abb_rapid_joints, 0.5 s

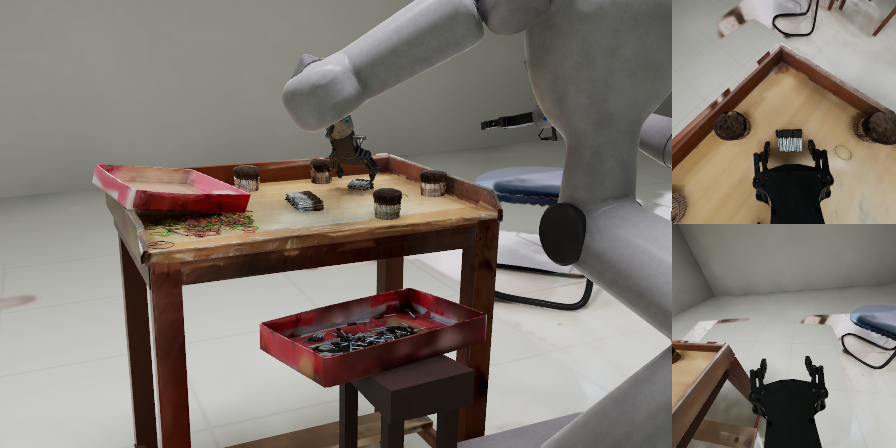R joints 0 9 0 -103 11 27 7, 569 -208 120, 95 17 -25, 17 -99 -4, 70. L joints -41 47 49 -84 -33 44 -34, 527 194 41, 42 -46 -78, -74 -67 -1, 70. Camera -901 875 348, 88 -39 -26, -40 -91 0
T_ROB_R: MoveAbsJ [-0.4,9.1,-0.5,-102.7,10.6,26.6,6.7], vmax, fine, tool0;
T_ROB_R: g_MoveTo 70.4;
T_ROB_L: MoveAbsJ [-40.8,47.3,48.7,-84.4,-33.3,43.9,-33.8], vmax, fine, tool0;
T_ROB_L: g_MoveTo 70.0;

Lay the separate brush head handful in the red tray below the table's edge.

T_ROB_L: MoveAbsJ [-40.9,43.3,50.2,-79.8,-31.8,41.9,-32.9], vmax, fine, tool0;
T_ROB_L: g_MoveTo 70.4;
